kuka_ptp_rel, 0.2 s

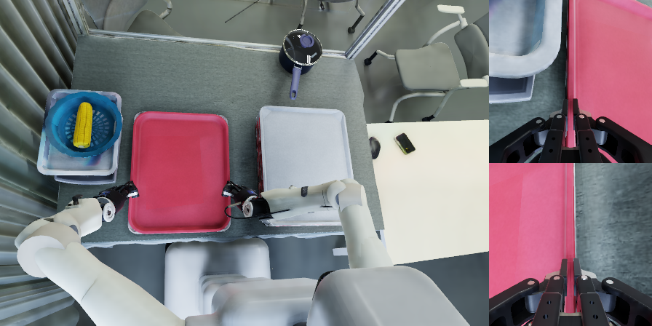R joints -67 -3 124 -82 -70 31 -37, 396 21 39, 57 27 -77, -2 -94 -34, 9. L joints -69 49 -142 -76 41 -13 15, 399 365 39, 57 -28 -77, 0 -94 34, 9. Camera 151 201 1140, 28 -20 -94, -5 -98 19

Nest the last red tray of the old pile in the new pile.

R: PTP_REL {A1 -1.48, A2 -0.89, A3 -0.83, A4 -2.74, A5 -1.19, A6 1.33, A7 -0.91}
R: GRIP(0.0)
L: PTP_REL {A1 -2.43, A2 1.63, A3 -0.54, A4 -2.76, A5 -0.45, A6 1.19, A7 -0.66}
L: GRIP(0.0)
